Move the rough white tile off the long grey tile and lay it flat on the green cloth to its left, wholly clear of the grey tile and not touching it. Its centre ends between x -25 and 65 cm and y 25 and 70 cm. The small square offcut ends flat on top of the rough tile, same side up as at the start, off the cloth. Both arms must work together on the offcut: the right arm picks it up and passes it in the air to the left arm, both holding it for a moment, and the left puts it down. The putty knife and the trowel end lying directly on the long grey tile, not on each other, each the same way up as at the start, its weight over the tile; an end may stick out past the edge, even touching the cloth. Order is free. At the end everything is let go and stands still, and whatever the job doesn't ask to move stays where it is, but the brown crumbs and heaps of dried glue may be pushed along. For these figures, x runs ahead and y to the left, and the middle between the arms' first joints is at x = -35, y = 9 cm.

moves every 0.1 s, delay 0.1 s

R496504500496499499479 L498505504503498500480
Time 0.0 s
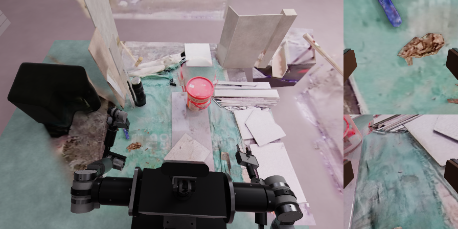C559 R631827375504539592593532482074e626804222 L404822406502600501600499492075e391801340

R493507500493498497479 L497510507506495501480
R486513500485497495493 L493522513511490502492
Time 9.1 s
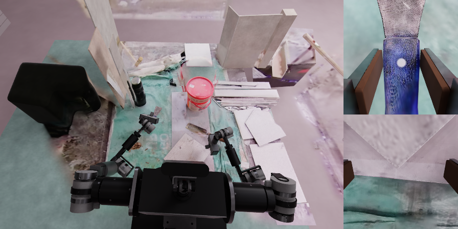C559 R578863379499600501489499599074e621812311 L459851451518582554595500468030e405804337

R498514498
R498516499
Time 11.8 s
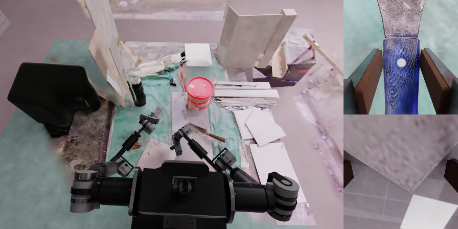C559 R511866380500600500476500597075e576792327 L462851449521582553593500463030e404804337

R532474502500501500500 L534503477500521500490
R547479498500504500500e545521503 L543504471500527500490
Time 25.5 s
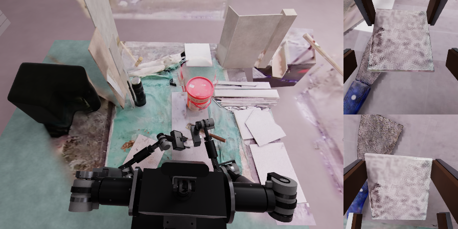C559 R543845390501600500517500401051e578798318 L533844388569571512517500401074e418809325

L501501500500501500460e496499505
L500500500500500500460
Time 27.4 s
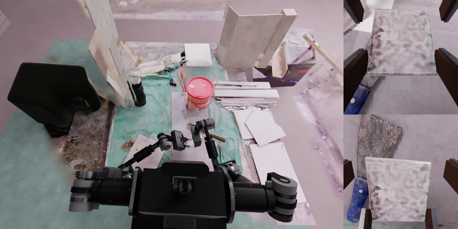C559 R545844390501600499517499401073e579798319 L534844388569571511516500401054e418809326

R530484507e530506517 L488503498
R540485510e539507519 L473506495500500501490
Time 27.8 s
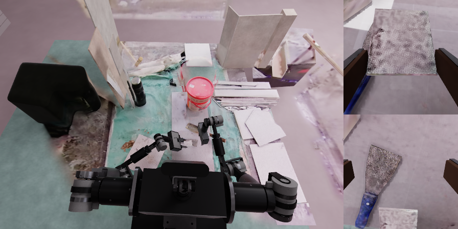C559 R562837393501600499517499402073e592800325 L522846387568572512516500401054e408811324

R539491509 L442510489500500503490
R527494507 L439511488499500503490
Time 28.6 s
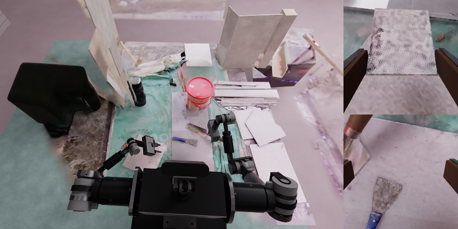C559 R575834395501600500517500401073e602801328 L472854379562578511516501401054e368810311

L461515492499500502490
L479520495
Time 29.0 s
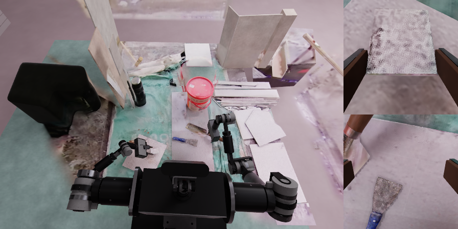C559 R575834395501600500517500401073e602801328 L458863377560579510516500401054e358807306

L500509499
L500505500500500500522
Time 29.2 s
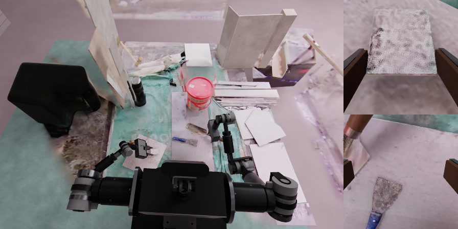C559 R575834395501600500517500401073e602801328 L458865377560579510516500401054e358808305

L500501500500500500522
Re506500503 L500500500500500500513
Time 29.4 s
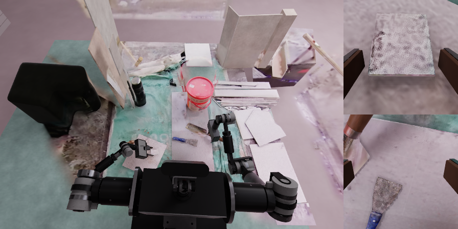C559 R575834395501600500517500401073e603801328 L459865377560579510516500401074e358808305

Re506500503
hold
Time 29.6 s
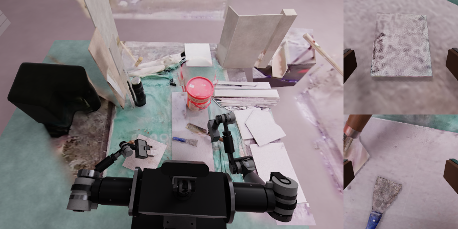C559 R575834395501600500517500401073e604801328 L459865377560579510516500401074e358808305

hold
hold
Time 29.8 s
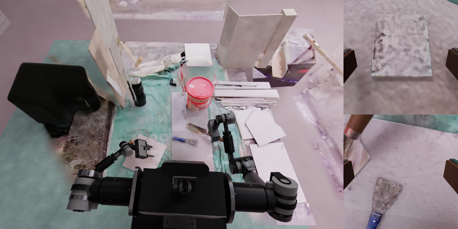C559 R575834395501600500517500401073e604801328 L459865377560579510516500401074e358808305

hold
hold
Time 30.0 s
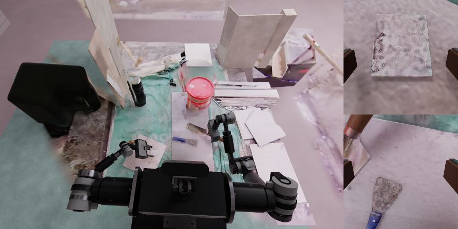C559 R575834395501600500517500401073e604801328 L459865377560579510516500401074e358808305

hold
hold
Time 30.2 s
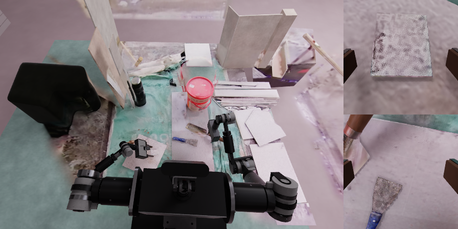C559 R575834395501600500517500401073e604801329 L459865377560579510516500401074e358808305

L500495500
L500490500
L502480503
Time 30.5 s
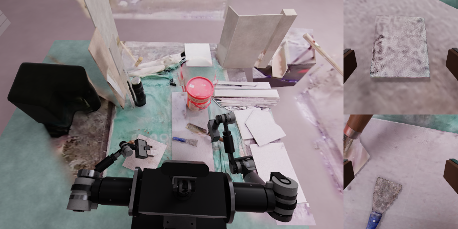C559 R575834395501600500517500401073e604801329 L459863377561579510516500401074e358807306

L503471506
L506470512
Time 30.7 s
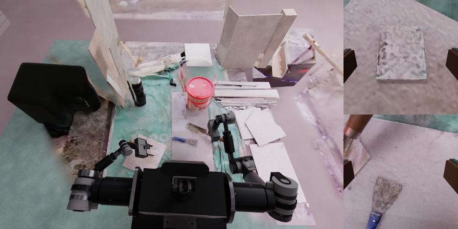C559 R575834395501600500517500401073e604801329 L459857378560579510516500401074e358807308

L509472516
L508480512
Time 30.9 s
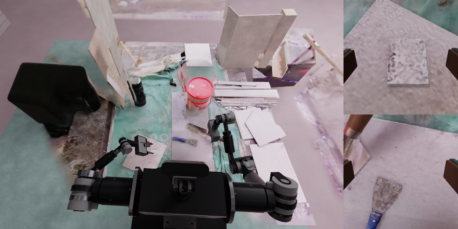C559 R575834395501600500517500401073e604801329 L461853380560579510516500401074e359806311

L505488508
L502494503
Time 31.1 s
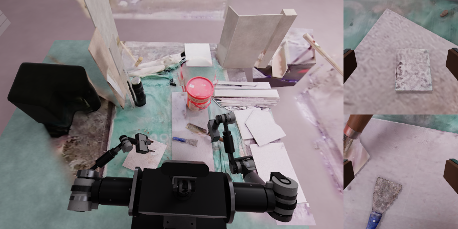C559 R575834395501600500517500401073e604801329 L462849382560579510516500401074e360806314

hold
hold
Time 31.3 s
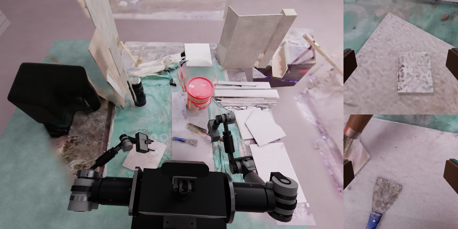C559 R575834395501600500517500401073e604801329 L462848383560579510516500401074e361806315

hold
hold
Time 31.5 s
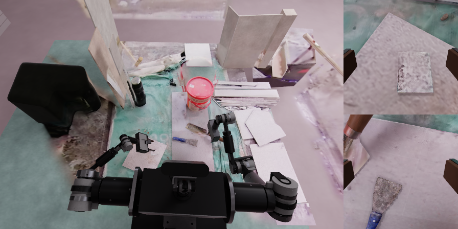C559 R575834395501600500517500401073e604801329 L462848383560579510516500401074e361806315

hold
hold
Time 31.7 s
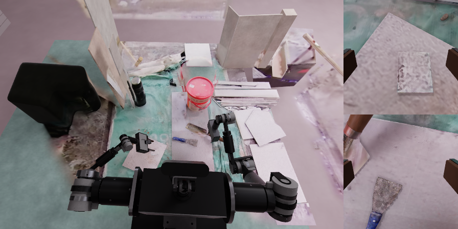C559 R575834395501600500517500401073e604801329 L462848383560579510516500401074e361806315

hold
hold
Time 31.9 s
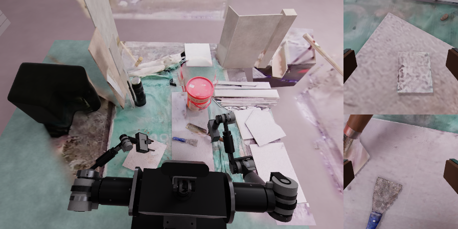C559 R575834395501600500517500401073e604801329 L462848383561579510516500401074e361806315

hold
hold
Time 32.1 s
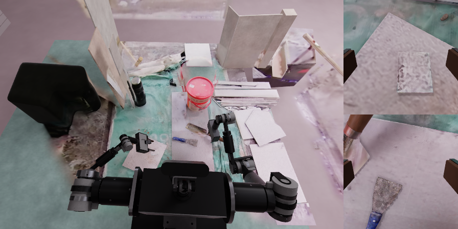C559 R575834395501600500517500401073e604801329 L462848383561579510516500401074e361806315

hold
hold
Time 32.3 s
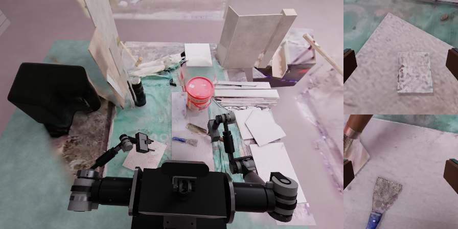C559 R575834395501600500517500401073e604801329 L462848383561579510516500401074e361806315

hold
hold
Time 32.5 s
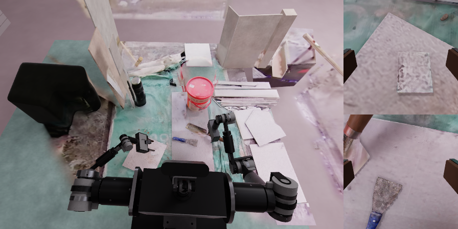C559 R575834395501600500517500401073e604801329 L463848383561579510516500401074e361806315

done
